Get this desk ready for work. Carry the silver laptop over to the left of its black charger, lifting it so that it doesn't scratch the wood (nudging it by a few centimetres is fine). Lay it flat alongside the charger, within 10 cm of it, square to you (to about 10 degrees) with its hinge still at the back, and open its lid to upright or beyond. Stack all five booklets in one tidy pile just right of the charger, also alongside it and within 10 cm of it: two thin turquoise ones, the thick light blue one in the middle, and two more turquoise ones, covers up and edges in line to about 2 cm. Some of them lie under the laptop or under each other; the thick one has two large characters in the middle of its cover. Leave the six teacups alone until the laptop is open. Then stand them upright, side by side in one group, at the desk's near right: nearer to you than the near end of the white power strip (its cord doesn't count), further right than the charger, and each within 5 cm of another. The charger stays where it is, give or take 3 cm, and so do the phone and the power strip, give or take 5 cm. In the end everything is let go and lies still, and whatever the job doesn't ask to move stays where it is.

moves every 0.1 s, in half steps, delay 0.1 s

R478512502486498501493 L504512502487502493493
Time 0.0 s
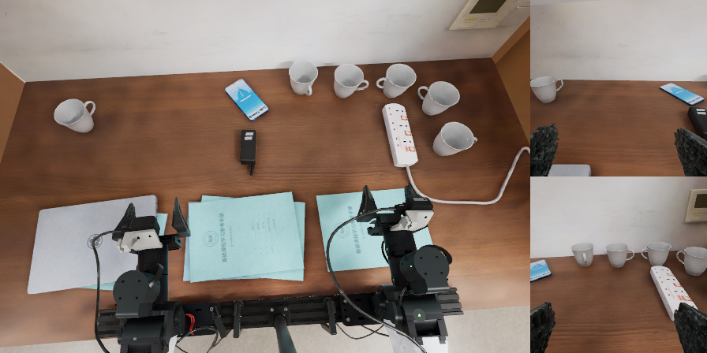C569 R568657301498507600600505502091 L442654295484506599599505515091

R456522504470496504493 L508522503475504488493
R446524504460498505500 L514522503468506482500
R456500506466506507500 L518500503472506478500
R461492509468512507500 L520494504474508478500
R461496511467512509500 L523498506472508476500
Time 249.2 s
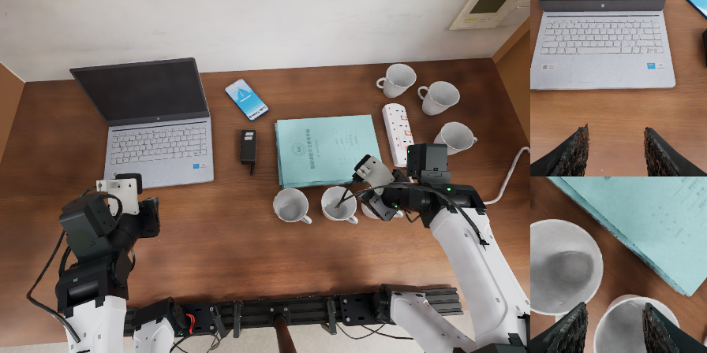C569 R568674304477591534574493567041 L436659298494572569600501507042

R580470568505538490500
R577468564505536490500
R582468566505538490500
R586468569505540490500
R584470565505538490500
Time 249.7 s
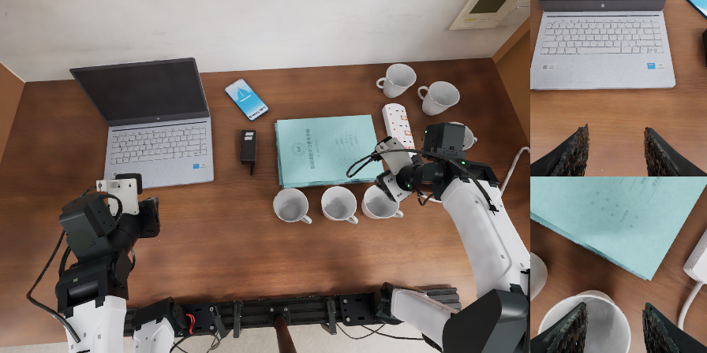C569 R580674313487593534586494550041 L436659298494572569600501507042

R583470564505540490500
R588470565505542488500
R585470563505540488500
R587472561503540488500
R591472563503542488500
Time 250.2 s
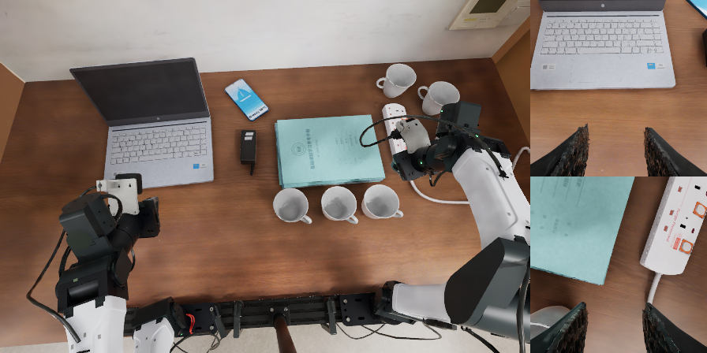C569 R592674324498595532595492531041 L436659298494572569600501507042

R587472557503540488500
R587474555501542488500
R591474557501542488500
R589474555503540488500
R586476551501540488500
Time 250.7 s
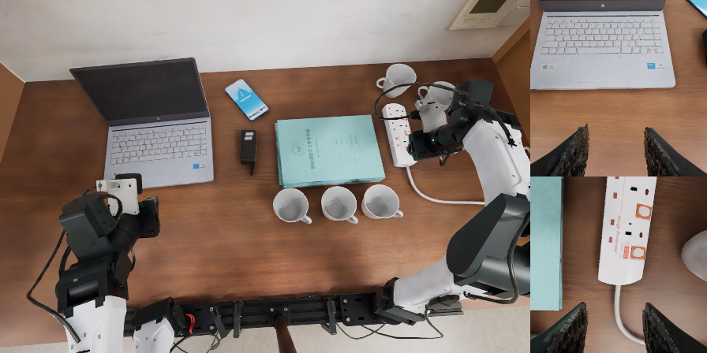C569 R604674334507596528599490510041 L436659298494572569600501507042

R580476546501538488500
R576474546503534488500
R567476537503530488500
R556474528505524488500
R550474524505520490500
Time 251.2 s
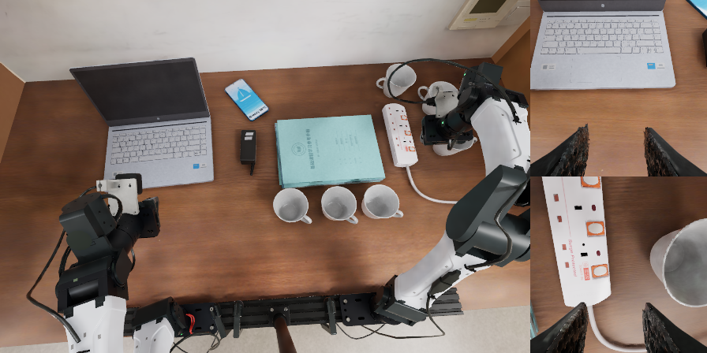C569 R613675341514596522599487494041 L436659298494572569600501507042

R546474520505518490500
R546474522505518490500
R544476519505516490500
R544476519505516490500
R544474519505516492500
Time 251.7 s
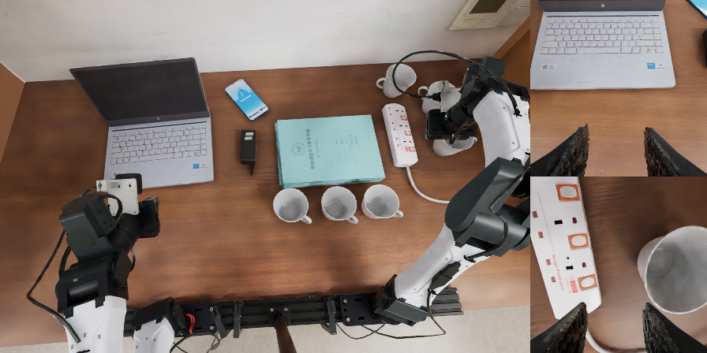C569 R617675344517596521598486487041 L436659298494572569600501507042

R542474519503516492500
R537476515505512492500
R533476511505510492500
R529474508505508492500
R529474510505508490500
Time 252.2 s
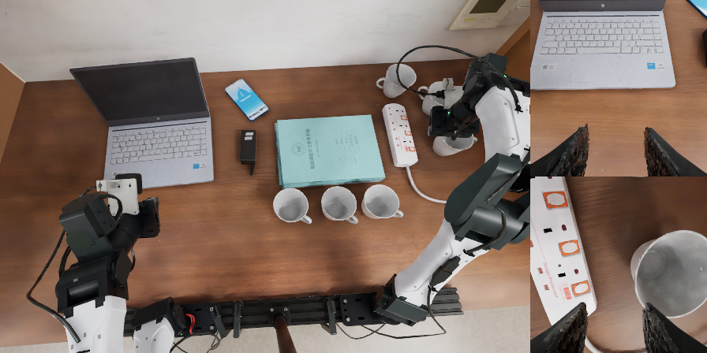C569 R619675345517597519598486484041 L436659298494572569600501507042

R527476508505508492500
R527476508505508492500
R523480506505506494500
R514488503504504496500
R506494502
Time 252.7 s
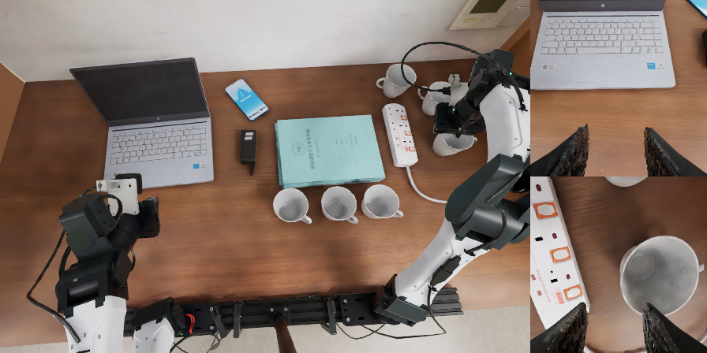C569 R622673346521596520597483481041 L436659298494572569600501507042

R502496502
R500496502
R500496502
R500496502
R500496502
R500496502
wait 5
R506522504
R512544505
R508550495
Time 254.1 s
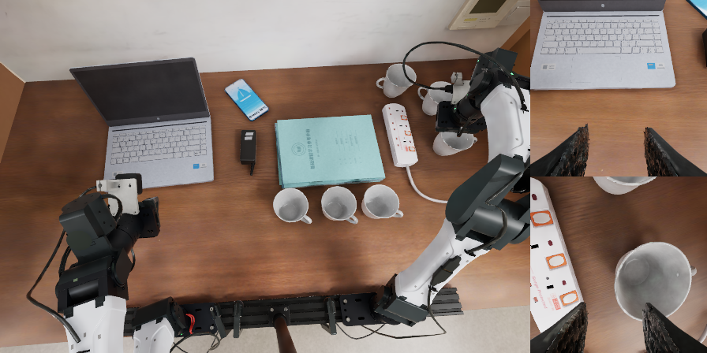C569 R624672349524594525596481479041 L436659298494572569600501507042

R501568486488498505500
R499572490488498505500
R499574490488496505500
R497572486486496505500
R495564486486496505500
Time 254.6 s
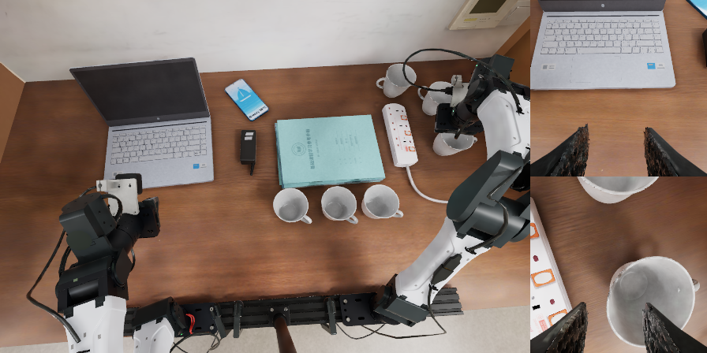C569 R626678350524594525596481478041 L436659298494572569600501507042

R495558486488496505500
R495556486488496505500
R495556486488496505500
R495558486488496505500
R493556487488496505500
